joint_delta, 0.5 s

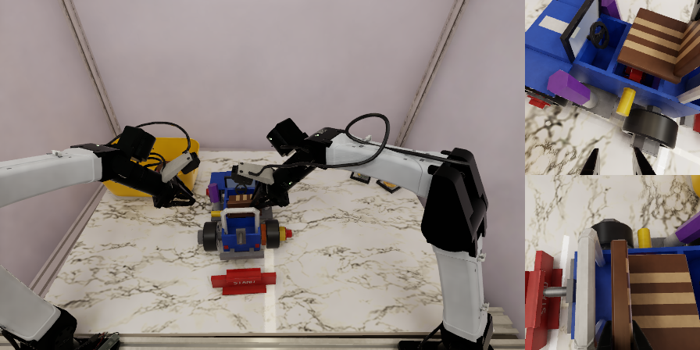R joints 46 118 106 -48 -30 -39, 298 16 159, -5 66 -75, 100 4 -2, 12. L joints -19 90 65 -34 35 34, 328 192 148, 24 -66 -71, -90 -43 10, 25. Camera -161 -1 647, 76 0 -65, 0 -100 1

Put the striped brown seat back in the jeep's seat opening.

R495504485555477498488 L525468470501475484501
